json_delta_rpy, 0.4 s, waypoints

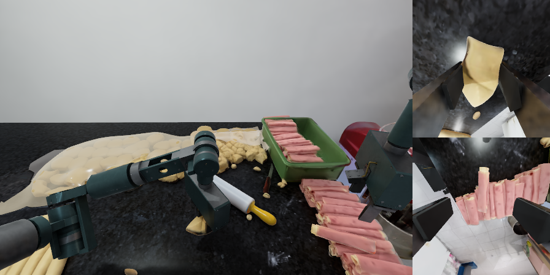R 413 -365 212, 0 -1 -100, 95 -32 0, 80. L 440 10 83, 0 1 -100, -84 -54 -1, 39. Base. Camera 100 0 601, 83 2 -55, 2 -100 0

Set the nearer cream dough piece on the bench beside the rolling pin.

{"right": {"position": {"x": 0.1, "y": -0.2, "z": 0.0}, "rotation": {"roll": 0.0, "pitch": -0.1, "yaw": -0.4}}, "left": {"position": {"x": 0.3, "y": -0.8, "z": -20.5}, "rotation": {"roll": 0.1, "pitch": 0.1, "yaw": -0.3}, "grip": 0.46}}
